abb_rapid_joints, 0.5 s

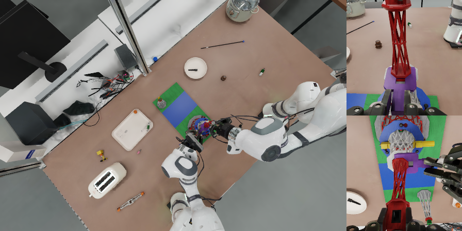R joints 41 -2 28 -110 -31 115 -96, 307 -1 383, 50 -1 -87, 2 100 0, 24. L joints 14 -23 -59 -148 -107 129 124, 309 65 261, 3 -86 -50, -100 -3 -1, 17. Camera 409 205 1181, 10 -9 -99, -68 -74 0
T_ROB_R: MoveAbsJ [41.2,-2.4,27.7,-109.5,-31.1,114.7,-96.1], vmax, fine, tool0;
T_ROB_R: g_MoveTo 24.5;
T_ROB_L: MoveAbsJ [13.9,-22.7,-58.9,-147.9,-106.7,129.0,124.3], vmax, fine, tool0;
T_ROB_L: g_MoveTo 17.0;

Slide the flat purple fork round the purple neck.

T_ROB_R: MoveAbsJ [41.3,-2.4,27.7,-109.5,-31.1,114.7,-96.1], vmax, fine, tool0;
T_ROB_R: g_MoveTo 0.0;
T_ROB_L: MoveAbsJ [14.3,-21.0,-60.2,-146.7,-107.1,130.4,124.5], vmax, fine, tool0;
T_ROB_L: g_MoveTo 0.3;
